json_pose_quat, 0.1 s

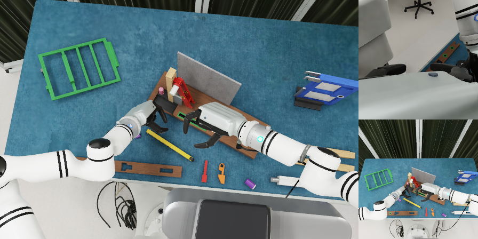R 335 -2 280, -60 62 -51, 74 67 -6, 34, tips -9 74 133, -8 130 139, -15 90 84, -33 89 79, -52 94 76. L 391 74 126, -23 -75 -62, 85 17 -51, 24, tips -7 69 135, -5 117 141, 6 84 87, 23 85 82, 42 91 79. Camera 202 15 1118, 21 2 -98, 10 -99 0
{"right": {"position": [0.335, -0.002, 0.280], "rotation": [0.460, -0.365, -0.790, -0.177], "gripper": 0.034, "thumb": [-0.009, 0.074, 0.133], "index": [-0.008, 0.130, 0.139], "middle": [-0.015, 0.090, 0.084], "ring": [-0.033, 0.089, 0.079], "little": [-0.052, 0.094, 0.076]}, "left": {"position": [0.391, 0.074, 0.126], "rotation": [0.121, 0.494, 0.754, -0.416], "gripper": 0.024, "thumb": [-0.007, 0.069, 0.135], "index": [-0.005, 0.117, 0.141], "middle": [0.006, 0.084, 0.087], "ring": [0.023, 0.085, 0.082], "little": [0.042, 0.091, 0.079]}}

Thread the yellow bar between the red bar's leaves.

{"right": {"position": [0.336, -0.002, 0.280], "rotation": [0.459, -0.366, -0.790, -0.177], "gripper": 0.030}, "left": {"position": [0.382, 0.074, 0.111], "rotation": [0.116, 0.562, 0.728, -0.375], "gripper": 0.031, "thumb": [-0.007, 0.070, 0.135], "index": [-0.005, 0.116, 0.141]}}
